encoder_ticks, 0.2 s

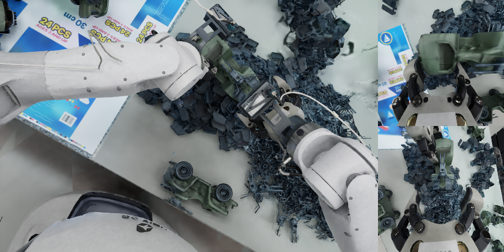R joints -42 -26 53 -125 -26 -18 66, 450 -157 233, 59 49 -64, 80 -43 41, 101. L joints 24 -72 -21 -92 30 36 -64, 534 -26 154, 57 -30 -77, -47 -88 -1, 76. Camera 143 55 882, 29 -13 -95, 29 -93 22
1575,1748,2656,623,1751,1846,2794,101,2324,1229,1805,1006,2393,2453,1315,76

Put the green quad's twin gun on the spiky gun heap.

1569,1709,2632,655,1702,1838,2774,100,2324,1229,1805,1006,2393,2453,1316,36
